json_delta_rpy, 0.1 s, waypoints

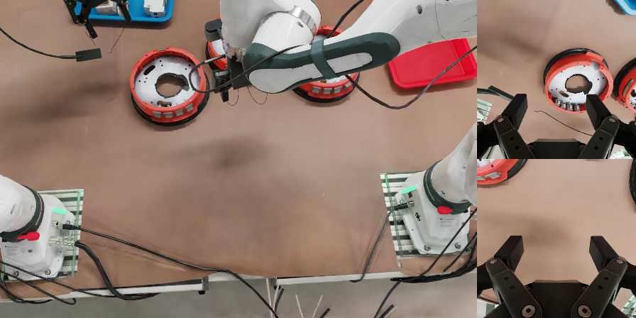R 247 -33 202, 0 1 -100, 28 -96 -1, 82. L 446 295 225, -22 -12 -97, 50 -87 -1, 82. Camera -249 8 1085, 34 -2 -94, -7 -100 0

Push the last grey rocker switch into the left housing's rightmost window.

{"done": true}
